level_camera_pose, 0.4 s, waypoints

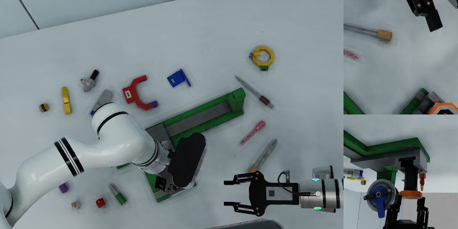R 122 896 84, -96 29 4, -3 4 -100, 35. L 7 946 127, 27 96 -9, -36 1 -93, 43. Camera 1063, 0 96 27, 100 0 0
R531724271404529504497504400035 L502736282527596491464501407043

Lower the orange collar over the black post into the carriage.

L502739282527596491464501407000
